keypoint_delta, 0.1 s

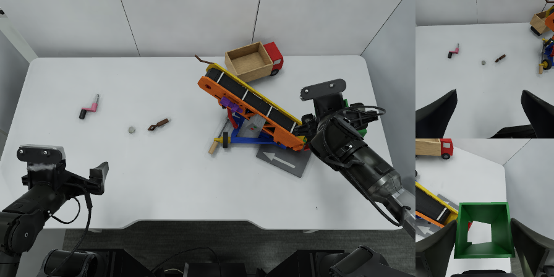R 270 592 310, 36 73 58, 89 -45 2, 71. L -273 589 197, 11 71 69, 99 -5 -11, 90. Camera 847, -2 92 40, 100 2 0

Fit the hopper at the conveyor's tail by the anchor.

R485476511529472515460524497 L500500500504500499495500500
